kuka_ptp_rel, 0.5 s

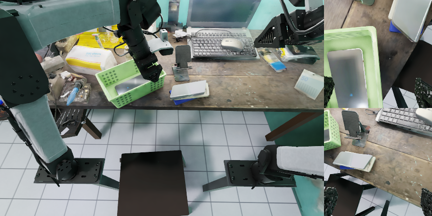R joints -9 75 88 -76 -25 -21, 287 -281 278, 47 36 -81, 36 -91 -19, 94. L joints -36 110 97 -65 8 28, 322 54 129, 9 -23 -97, -90 -43 2, 93. Camera -84 4 548, 51 1 -86, 1 -100 0

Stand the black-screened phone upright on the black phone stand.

R: PTP_REL {A1 1.69, A2 0.14, A3 -2.70, A4 3.33, A5 -5.99, A6 -3.22}
L: PTP_REL {A1 7.49, A2 -4.81, A3 -5.22, A4 -0.09, A5 0.81, A6 3.08}
L: GRIP(93.7)
